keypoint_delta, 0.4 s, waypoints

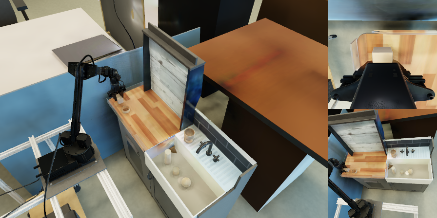R -239 835 868, 1 100 0, 82 -1 57, 29. Camera 963, 0 73 68, 100 0 0

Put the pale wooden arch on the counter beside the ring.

R499515500487500490512500508
